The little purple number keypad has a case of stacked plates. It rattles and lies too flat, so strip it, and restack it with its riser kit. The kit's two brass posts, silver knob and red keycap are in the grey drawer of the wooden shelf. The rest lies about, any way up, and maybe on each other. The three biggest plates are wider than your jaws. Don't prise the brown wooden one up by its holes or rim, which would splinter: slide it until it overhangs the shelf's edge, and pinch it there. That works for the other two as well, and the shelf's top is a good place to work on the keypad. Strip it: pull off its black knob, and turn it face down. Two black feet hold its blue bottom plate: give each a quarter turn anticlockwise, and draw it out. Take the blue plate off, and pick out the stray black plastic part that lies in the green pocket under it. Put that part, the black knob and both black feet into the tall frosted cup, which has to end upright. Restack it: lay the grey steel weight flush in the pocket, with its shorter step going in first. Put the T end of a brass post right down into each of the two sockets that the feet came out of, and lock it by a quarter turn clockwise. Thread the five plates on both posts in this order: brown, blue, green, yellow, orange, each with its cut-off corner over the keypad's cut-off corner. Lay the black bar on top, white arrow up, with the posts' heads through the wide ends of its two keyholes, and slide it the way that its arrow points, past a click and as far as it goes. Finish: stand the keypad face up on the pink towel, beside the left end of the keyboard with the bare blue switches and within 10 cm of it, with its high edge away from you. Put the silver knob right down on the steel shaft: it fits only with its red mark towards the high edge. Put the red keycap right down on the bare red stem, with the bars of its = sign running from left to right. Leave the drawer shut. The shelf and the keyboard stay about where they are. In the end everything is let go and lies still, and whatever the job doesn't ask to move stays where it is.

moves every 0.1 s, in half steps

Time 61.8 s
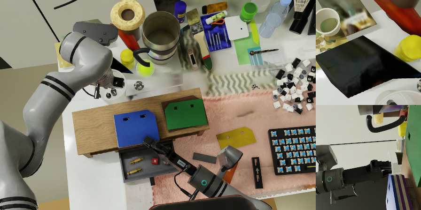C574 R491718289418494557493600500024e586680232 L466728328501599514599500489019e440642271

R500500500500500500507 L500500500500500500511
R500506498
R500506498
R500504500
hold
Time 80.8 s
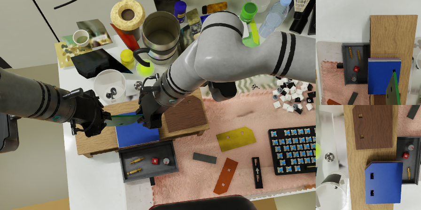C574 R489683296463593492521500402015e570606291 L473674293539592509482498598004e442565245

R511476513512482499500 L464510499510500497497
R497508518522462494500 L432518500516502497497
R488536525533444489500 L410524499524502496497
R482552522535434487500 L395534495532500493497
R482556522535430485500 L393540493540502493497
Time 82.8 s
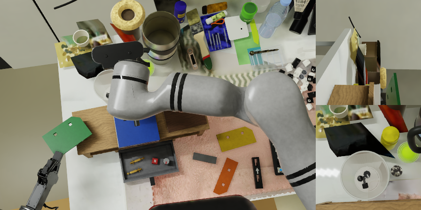C574 R482710311493598519598503518015e538618284 L438716281535509593502400509004e403656213

L575542486522492496497
L536534495510496499497
L516526503
L500514504
L504502502
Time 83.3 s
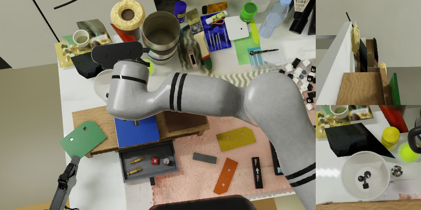C574 R482710311493598519598503518015e538618284 L447724280532501595501400500004e420672212

hold
hold
hold
R500500500500500500525 L500500500500500500514
R500500500500500500525 L500500500500500500512
R500500500500500500516 L500500500500500500509
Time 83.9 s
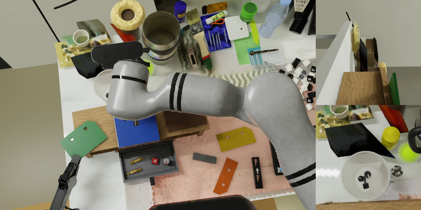C574 R482710311493598519598503518038e538618284 L447724280532501595501400500014e420672212

hold
hold
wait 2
L497500486
L492500473
L487496467
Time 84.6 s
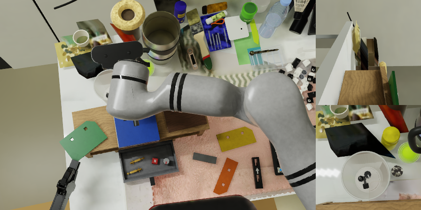C574 R482710311493598519598503518039e538618284 L446724276532501595501400501014e421673212

L487494465
L502490454502502500500
L516486445502506500500
L554484449500514500500
L587482457498520502500
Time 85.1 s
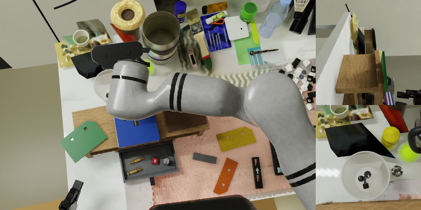C574 R482710311493598519598503518039e538618284 L453721263539502592503400501014e426675215

L604480497498524500500
L603478534500524500500
L591478561500522500500e498480593
L580484570500518500500e493472585
L551488562500514500500
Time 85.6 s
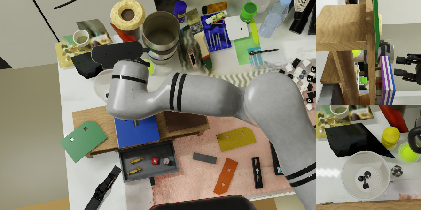C574 R482710311493598519598503518039e538618284 L476717273554503584504400502014e427673234

L532494548500508500500
L514498527
L505500510e490494503
Le488496497
hold
